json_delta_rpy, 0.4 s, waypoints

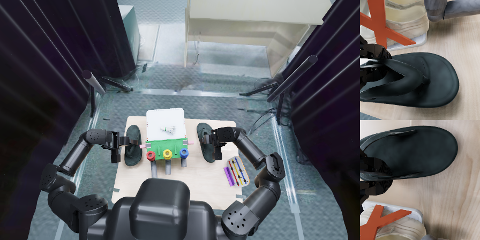R 481 -191 62, 22 31 -93, -19 95 27, 6. L 441 250 66, 24 -47 -85, 1 87 -49, 7. Camera 58 -46 1233, 44 1 -90, 5 -100 1

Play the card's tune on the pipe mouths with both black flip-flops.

{"right": {"position": {"x": -0.6, "y": 1.5, "z": -9.2}, "rotation": {"roll": 0.1, "pitch": 0.0, "yaw": 0.0}, "grip": 0.00}, "left": {"position": {"x": 4.9, "y": -2.5, "z": -13.0}, "rotation": {"roll": 0.1, "pitch": -0.2, "yaw": 0.3}, "grip": 0.00}}
